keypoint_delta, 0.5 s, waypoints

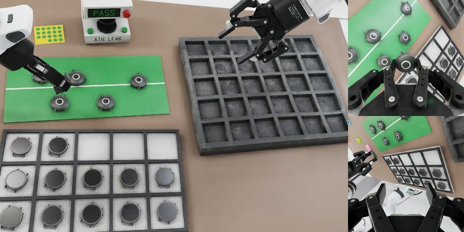R 209 582 530, -68 70 -21, 72 59 -38, 70. L -156 727 506, 57 82 6, 66 -41 -62, 46. Camera 858, 13 85 51, 99 -15 0

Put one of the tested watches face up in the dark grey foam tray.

R455599475476364533387384492 L573485485556385533628366486
